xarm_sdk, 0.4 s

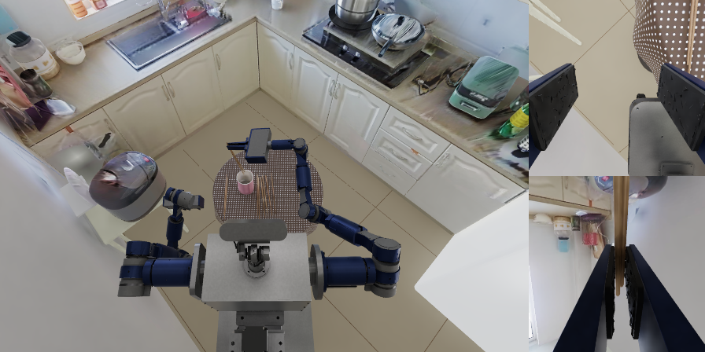R 562 133 371, 15 96 -22, -99 15 -1, 6. L 373 332 151, 26 0 -97, 1 -100 0, 60. Camera -181 -37 1381, 50 2 -86, 0 -100 -2
right.set_servo_cartesian([561.8, 132.6, 371.2, -177.5, 77.2, -96.1])
right.set_gripper_position(64)
left.set_servo_cartesian([372.6, 331.9, 151.5, 179.9, -15.1, 0.5])
left.set_gripper_position(591)

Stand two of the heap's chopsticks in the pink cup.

right.set_servo_cartesian([559.6, 113.0, 258.0, -178.3, 76.6, -96.8])
right.set_gripper_position(0)
left.set_servo_cartesian([371.9, 329.6, 149.6, 179.7, -15.1, 0.3])
left.set_gripper_position(594)
